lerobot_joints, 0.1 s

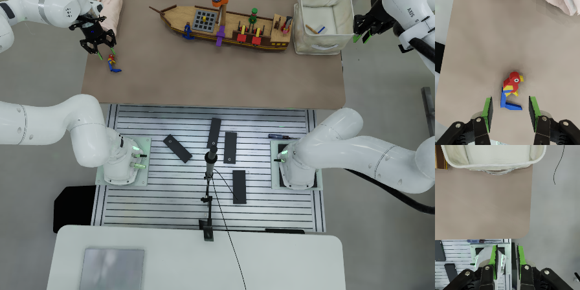R joints 40 -48 -39 -129 -28 86 13, 349 -520 282, 0 1 -100, 0 -100 -1, 29. L joints -70 -36 77 -139 34 112 -45, 406 475 55, -17 -5 -98, 47 -88 -3, 53. Camera -240 -26 1003, 25 0 -97, 3 -100 1
{"right_j1.pos": 40.4, "right_j2.pos": -48.2, "right_j3.pos": -38.9, "right_j4.pos": -128.7, "right_j5.pos": -28.0, "right_j6.pos": 86.4, "right_j7.pos": 13.4, "right_grip.pos": 33, "left_j1.pos": -69.7, "left_j2.pos": -36.1, "left_j3.pos": 76.6, "left_j4.pos": -138.6, "left_j5.pos": 34.0, "left_j6.pos": 112.4, "left_j7.pos": -45.4, "left_grip.pos": 61}

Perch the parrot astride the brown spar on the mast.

{"right_j1.pos": 40.4, "right_j2.pos": -48.2, "right_j3.pos": -38.9, "right_j4.pos": -128.7, "right_j5.pos": -28.0, "right_j6.pos": 86.4, "right_j7.pos": 13.4, "right_grip.pos": 33, "left_j1.pos": -70.4, "left_j2.pos": -35.9, "left_j3.pos": 78.9, "left_j4.pos": -139.7, "left_j5.pos": 34.8, "left_j6.pos": 114.7, "left_j7.pos": -45.4, "left_grip.pos": 61}
